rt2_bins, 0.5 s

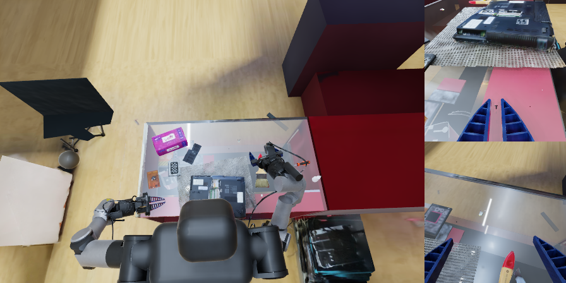R 437 -313 173, 77 23 -59, 28 -96 -1, 102. L 233 230 10, 16 -93 -34, -99 -17 0, 12. Camera 44 -45 1287, 38 -2 -92, -6 -100 -1

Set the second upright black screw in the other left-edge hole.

0 128 128 128 128 128 128 0 128 126 136 183 137 130 223
